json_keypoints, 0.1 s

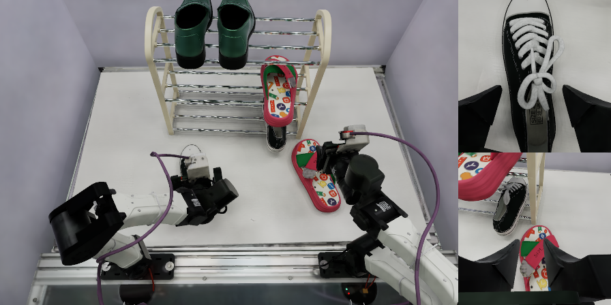R 281 -219 200, 97 14 -19, 14 -99 -2, 36. L 230 143 52, 82 17 -55, 21 -98 0, 88. Camera -169 48 948, 50 0 -87, -1 -100 0
{"right": {"points": [164.2, -236.2, 222.4, 276.9, -191.4, 200.3, 284.8, -247.3, 199.4]}, "left": {"points": [131.7, 122.2, 117.9, 240.9, 90.5, 51.9, 218.7, 195.7, 52.2]}}

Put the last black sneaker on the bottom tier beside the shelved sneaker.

{"right": {"points": [154.8, -277.8, 166.3, 260.6, -231.4, 123.6, 270.2, -286.3, 124.2]}, "left": {"points": [131.6, 122.1, 117.7, 240.9, 90.3, 51.8, 218.6, 196.0, 52.2]}}
